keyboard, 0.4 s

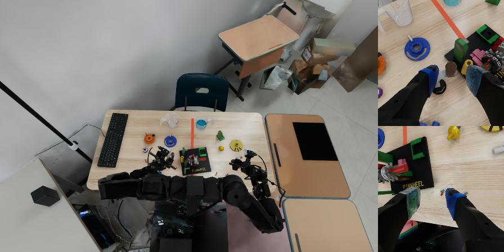R 277 1058 380, -32 75 58, 91 41 -3, 28. L -88 1063 428, 40 56 72, 85 5 -52, 32. Camera 1268, 2 87 50, 100 -2 0

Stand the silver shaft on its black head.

L> a25 f31 s5 i4 q11 l4
